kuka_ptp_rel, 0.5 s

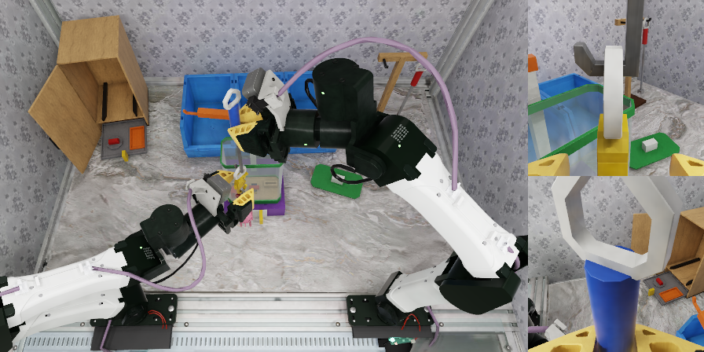R joints 49 81 104 -41 -25 -9, 203 39 471, 23 93 -27, 97 -24 2, 16. L joints -61 49 23 26 -15 0, 205 44 271, 72 -69 -1, -69 -72 0, 50. Camera -153 -5 943, 49 0 -87, 0 -100 0

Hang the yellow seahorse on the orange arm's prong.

R: GRIP(0.0)
L: GRIP(28.8)
